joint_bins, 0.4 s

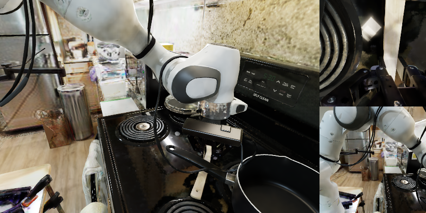R joints -2 27 -2 -104 3 132 -48, 653 -44 80, 2 0 -100, -69 72 -1, 24. Camera 353 -383 477, 34 83 -44, 93 -38 0

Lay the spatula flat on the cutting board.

128 128 128 128 128 128 128 0
